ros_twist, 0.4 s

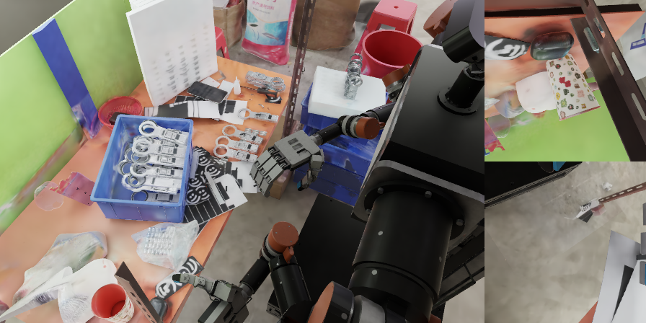R 299 -33 16, 2 12 -99, -90 -44 -7, 90, tips -100 -49 145, -132 -158 144, -103 -173 142, -75 -189 139. L 386 485 148, 94 2 -33, -13 95 -30, 144, tips -105 35 147, -157 204 127, -127 222 126, -95 234 127. Camera 128 617 1039, 28 -53 -80, -88 -47 0

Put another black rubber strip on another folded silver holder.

right_twist: {linear: {x: 0.000, y: 0.000, z: -0.005}, angular: {x: 0.00, y: 0.00, z: 0.00}}
right_gripper: {position: 0.091}
right_thumb: {thumb_x: 0.000, thumb_y: 0.000, thumb_z: 0.000}
right_index: {index_x: 0.000, index_y: 0.000, index_z: 0.000}
right_middle: {middle_x: 0.000, middle_y: 0.000, middle_z: 0.000}
right_ring: {ring_x: 0.000, ring_y: 0.000, ring_z: 0.000}
left_twist: {linear: {x: 0.000, y: 0.000, z: 0.000}, angular: {x: 0.00, y: 0.00, z: 0.00}}
left_gripper: {position: 0.144}
left_thumb: {thumb_x: 0.000, thumb_y: 0.000, thumb_z: 0.000}
left_index: {index_x: 0.000, index_y: 0.000, index_z: 0.000}
left_middle: {middle_x: 0.000, middle_y: 0.000, middle_z: 0.000}
left_ring: {ring_x: 0.000, ring_y: 0.000, ring_z: 0.000}
